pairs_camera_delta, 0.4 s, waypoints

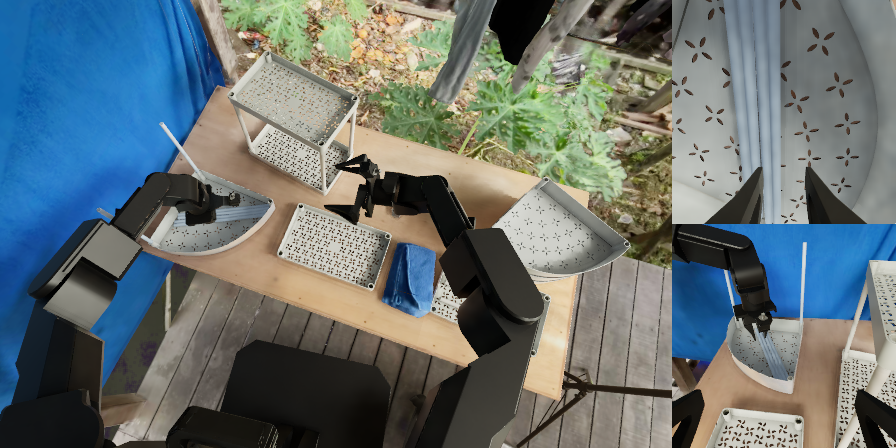R -2 -83 839, -95 -14 29, 23 -91 33, 98. L -340 -22 1026, 4 30 95, 12 94 -30, 26. Camera 1026, -1 -34 -94

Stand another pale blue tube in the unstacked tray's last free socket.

R: position x=+4 y=+0 z=+0 rotation rx=+0.0 ry=+0.3 rz=+0.4 grip=+1 | L: position x=-3 y=+8 z=+20 rotation rx=-1.4 ry=-0.9 rz=+0.5 grip=+1
